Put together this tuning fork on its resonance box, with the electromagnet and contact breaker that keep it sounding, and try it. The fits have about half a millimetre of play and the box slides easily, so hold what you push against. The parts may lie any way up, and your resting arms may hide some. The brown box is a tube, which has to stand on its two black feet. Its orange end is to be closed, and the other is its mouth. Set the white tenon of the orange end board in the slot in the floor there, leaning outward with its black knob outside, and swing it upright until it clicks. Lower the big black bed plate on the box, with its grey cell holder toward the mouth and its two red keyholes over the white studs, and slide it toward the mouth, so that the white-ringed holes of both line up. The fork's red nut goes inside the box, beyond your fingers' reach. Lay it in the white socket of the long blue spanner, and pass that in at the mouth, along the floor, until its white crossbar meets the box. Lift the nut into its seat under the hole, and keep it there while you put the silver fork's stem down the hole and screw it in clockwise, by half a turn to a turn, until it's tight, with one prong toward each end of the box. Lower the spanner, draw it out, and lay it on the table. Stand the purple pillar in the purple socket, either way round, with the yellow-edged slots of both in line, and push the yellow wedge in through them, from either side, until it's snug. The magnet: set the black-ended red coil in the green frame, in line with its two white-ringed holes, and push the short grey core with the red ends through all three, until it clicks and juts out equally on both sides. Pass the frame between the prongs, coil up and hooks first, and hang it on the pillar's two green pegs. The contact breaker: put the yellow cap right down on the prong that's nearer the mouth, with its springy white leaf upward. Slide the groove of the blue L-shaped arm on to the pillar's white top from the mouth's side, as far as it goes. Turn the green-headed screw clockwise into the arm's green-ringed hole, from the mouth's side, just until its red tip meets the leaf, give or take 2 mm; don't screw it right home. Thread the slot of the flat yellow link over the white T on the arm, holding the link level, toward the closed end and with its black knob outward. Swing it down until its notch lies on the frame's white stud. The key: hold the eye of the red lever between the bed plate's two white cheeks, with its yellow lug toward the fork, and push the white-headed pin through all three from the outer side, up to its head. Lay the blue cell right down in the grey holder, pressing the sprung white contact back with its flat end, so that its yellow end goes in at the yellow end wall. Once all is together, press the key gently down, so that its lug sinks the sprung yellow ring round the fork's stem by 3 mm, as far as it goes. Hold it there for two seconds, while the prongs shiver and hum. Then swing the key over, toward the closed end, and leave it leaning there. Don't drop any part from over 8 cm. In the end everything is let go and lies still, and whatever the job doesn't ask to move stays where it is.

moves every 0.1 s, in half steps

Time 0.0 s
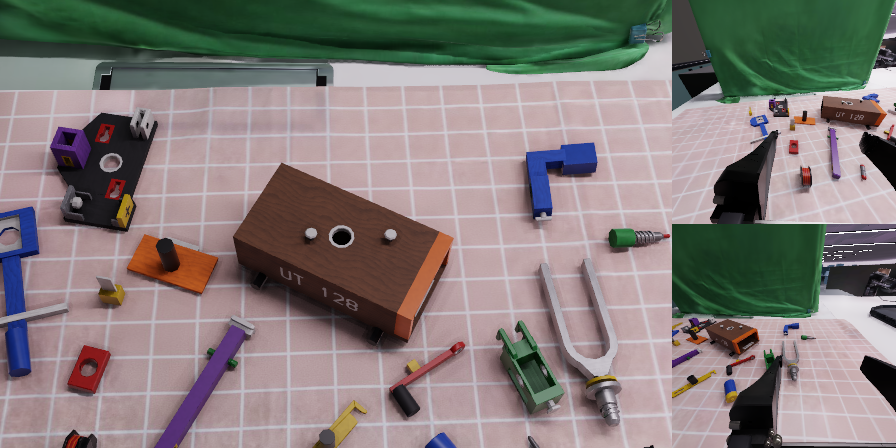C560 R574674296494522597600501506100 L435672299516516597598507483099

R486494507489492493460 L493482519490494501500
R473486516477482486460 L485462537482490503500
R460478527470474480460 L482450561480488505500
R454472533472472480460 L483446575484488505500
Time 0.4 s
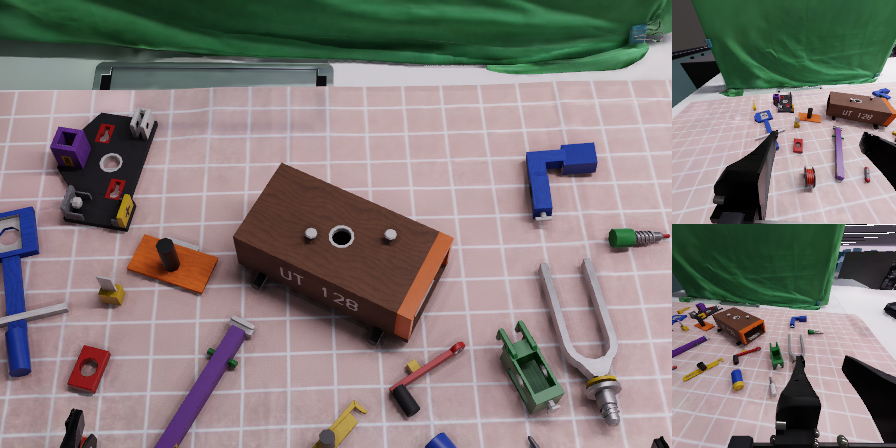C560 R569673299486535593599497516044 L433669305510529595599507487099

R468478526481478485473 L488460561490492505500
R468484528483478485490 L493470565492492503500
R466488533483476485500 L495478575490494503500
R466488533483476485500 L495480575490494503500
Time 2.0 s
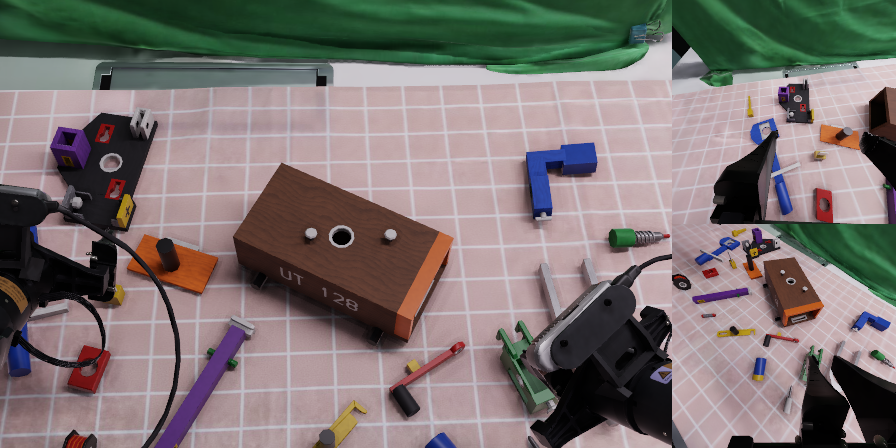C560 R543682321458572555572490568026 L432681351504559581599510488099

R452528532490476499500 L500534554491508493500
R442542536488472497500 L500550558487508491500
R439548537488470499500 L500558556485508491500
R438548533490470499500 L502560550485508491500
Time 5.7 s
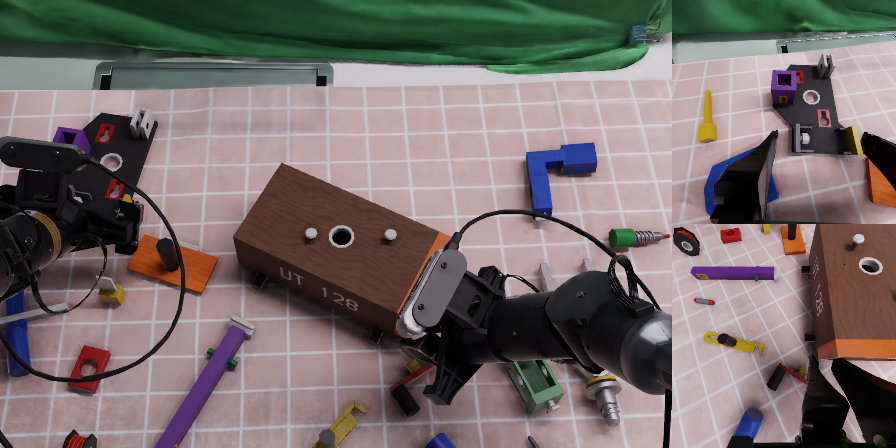C560 R518709335445579527545500589026 L431710376512570571598501482099

R495510514 L511510511
R495510512 L509508509
R499506510 L508506505
R501502510 L508502501
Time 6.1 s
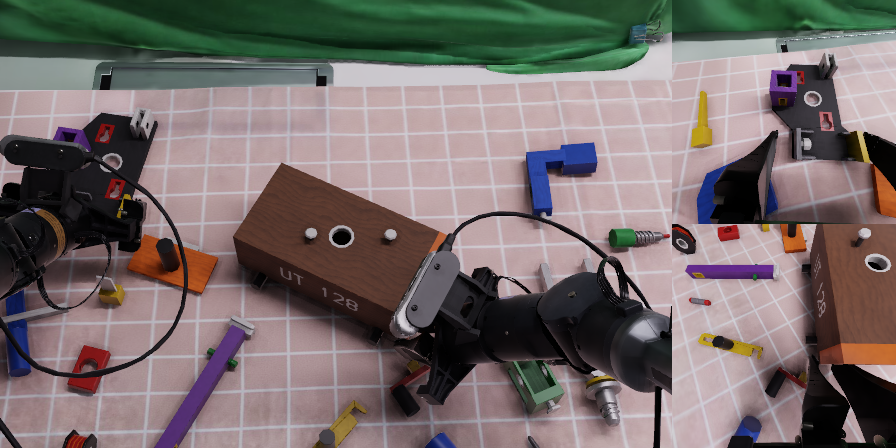C560 R517710335445579527545500589026 L431711377513570571598501482099

R503498510 L508500501
R503498508 L508500501
R503498508 L506500500
R503498508 L504500500
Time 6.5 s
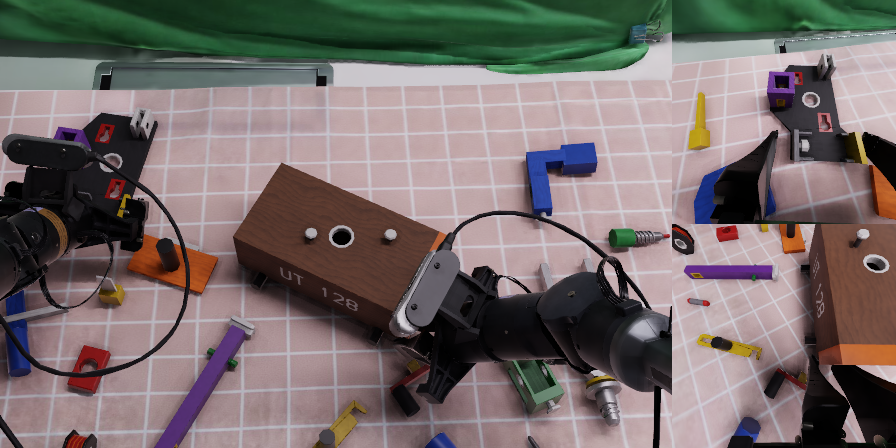C560 R517710336446579528546500589026 L432711377513570571598501481099

R502498506
hold
hold
hold
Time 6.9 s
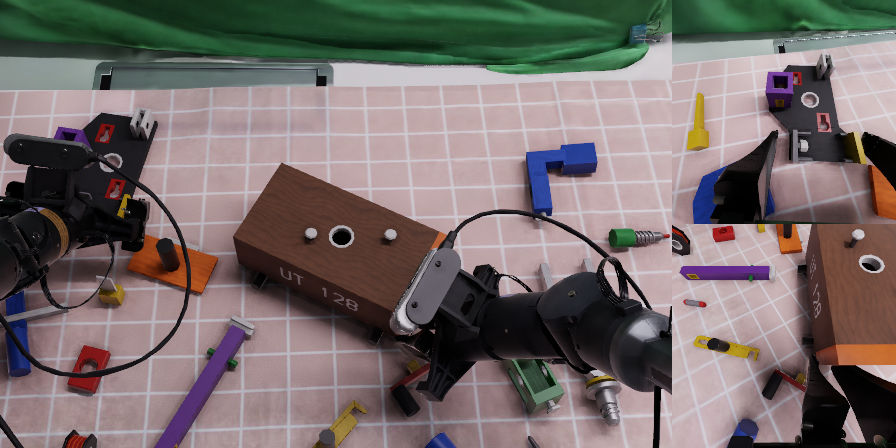C560 R518710336446579529547499588026 L432711377513570571598501481099

hold
R500500500500500500475 L500500500500500500460
R500500500500500500475 L500500500500500500460
R500500500500500500489 L500500500500500500460
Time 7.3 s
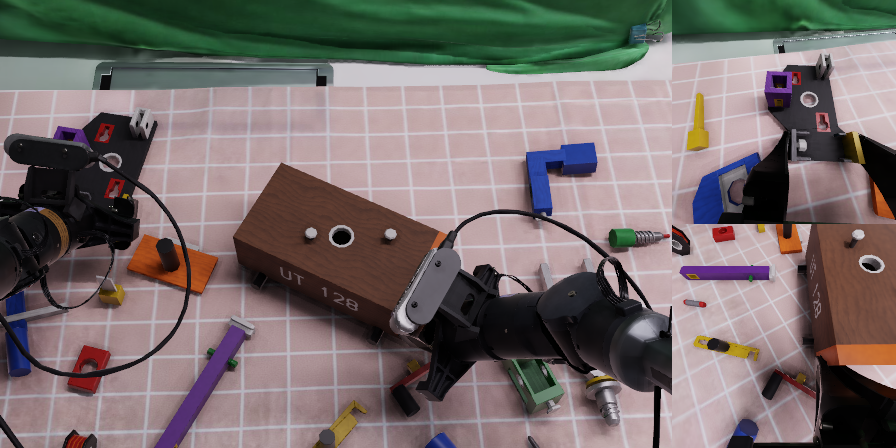C560 R518710336446579529547499588007 L432711377513570571598501481071

R500500500500500500495 L500500500500500500460
R500500500500500500495 L500500500500500500460
R500500500500500500495 L500500500500500500460
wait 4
R506500506500496500495 L498490498
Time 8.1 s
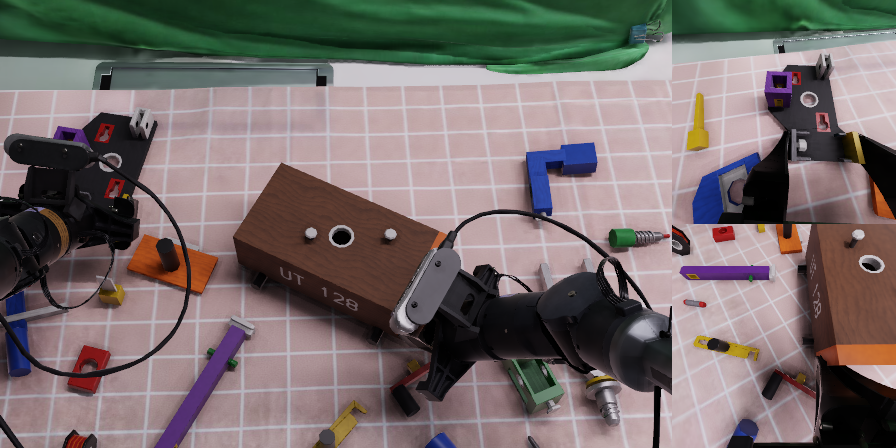C560 R518710336446579529547499588007 L432711377513570571598501481071

R515500509500490500495 L498478498
R523500516500480500495 L496468498
R534500524500472500495 L494460500
R542498531502466498495 L492452505504498502490
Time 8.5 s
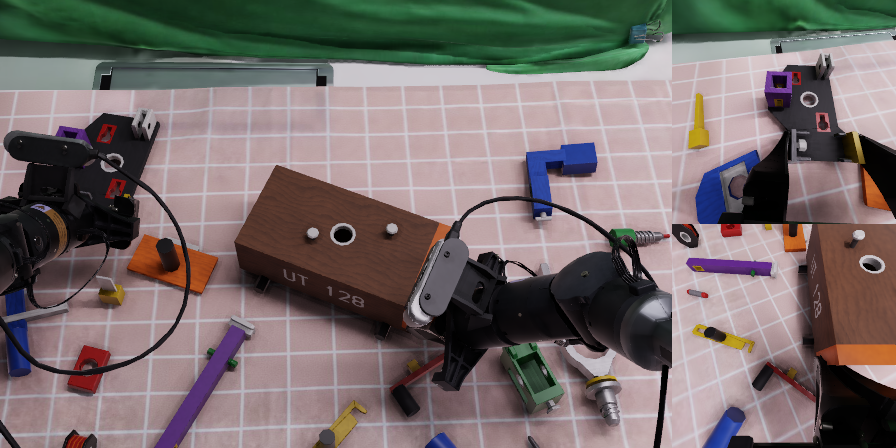C560 R520710339443579523537499593007 L433709376514571569598500480071

R547498535502464498495 L492448505504496504490
R547498535502462498495 L490448505504496502490
R547498535502462498495 L490450505508496501490
R534498522502474498495 L490462505508498501490
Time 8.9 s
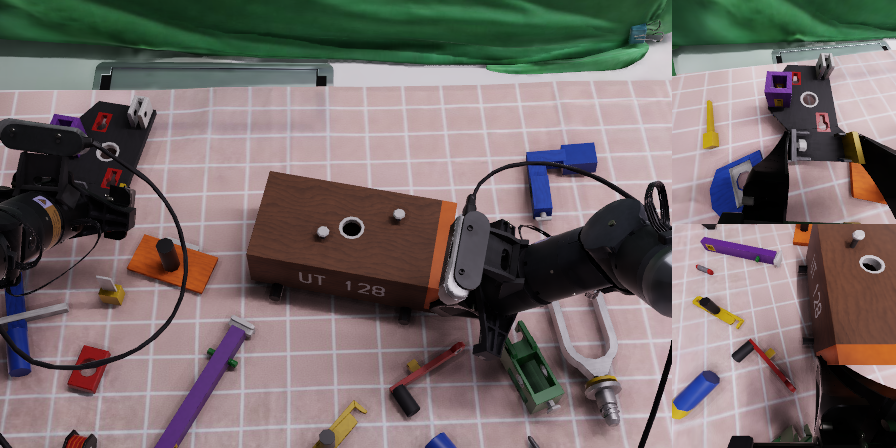C560 R526710345439579512518499598007 L433703376514570570598500480071

R521498511500486498495 L492472505506498502490
R512500503 L494480504
R508500501 L494482504
R508498501 L494482504
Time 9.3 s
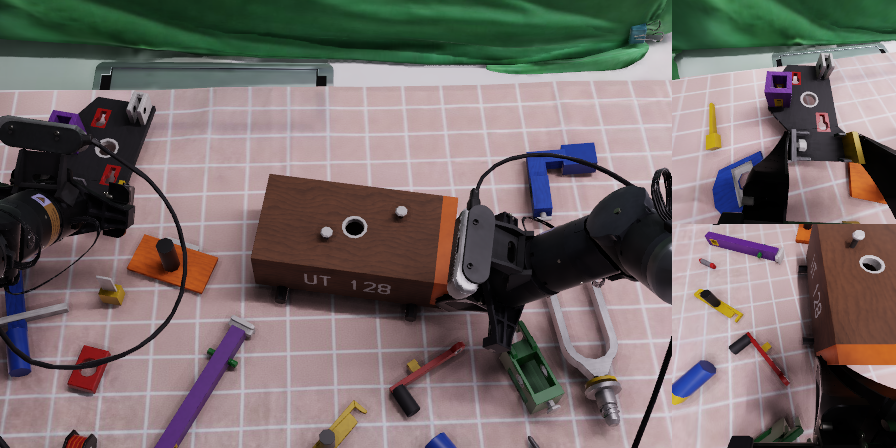C560 R527710346439579510515499599007 L433702377514569571598501480071

R508498501 L492482505
R508498499 L494484504
R506500500 L494490502
L494494502
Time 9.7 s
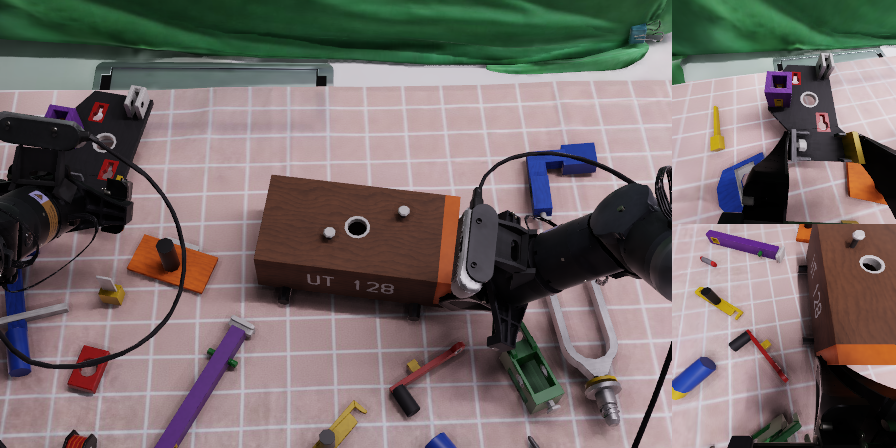C560 R528710346439579509514499599007 L433701377514568572598501480071

L496498502
hold
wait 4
R504500504500496500495 L483478513507494508490
R509500509500490500495 L464456527515486517490
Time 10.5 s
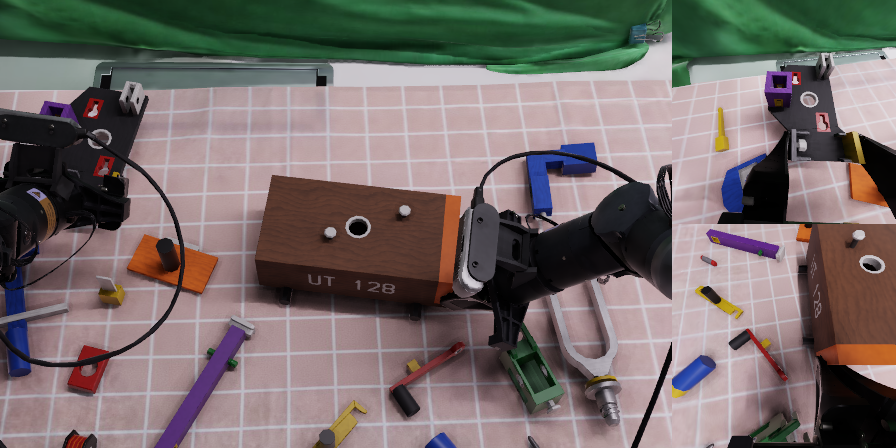C560 R529710346439579509513499599007 L431699378510567573598504482071

R509498509500490500495 L462452527515486517490
R513498513502484500495 L462444525516484523490
R515498519502480500495 L464440523514482527490
R518498521502478500495 L475442514506482530490
